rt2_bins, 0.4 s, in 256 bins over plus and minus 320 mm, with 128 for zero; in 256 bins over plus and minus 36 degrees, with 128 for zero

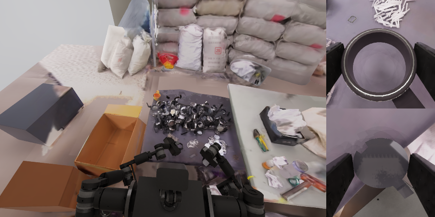R 359 -329 33, 0 0 -100, -75 -66 0, 52. L 481 -97 60, 39 -61 -69, -84 -54 0, 64. Camera -85 26 1214, 66 4 -75, 6 -100 1

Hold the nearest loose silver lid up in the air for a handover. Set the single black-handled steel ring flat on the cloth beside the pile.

0 128 128 131 128 128 148 111 128 128 134 128 128 128 79
